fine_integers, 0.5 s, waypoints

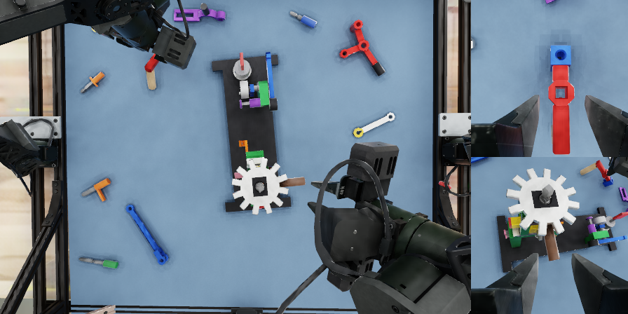R -62 -104 260, 24 56 -80, 97 -9 22, 28. L 218 187 70, 2 -1 -100, -41 -91 0, 39. Camera 4 2 697, -2 3 -100, 0 -100 -3
-6169,-10412,26009,-19795,-19307,-8587,2767,21772,18699,7042,30712,-6518,307,3894

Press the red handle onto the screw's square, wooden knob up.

-6193,-10409,26001,-19790,-19314,-8582,2804,21729,18779,4149,30724,-6530,286,3976
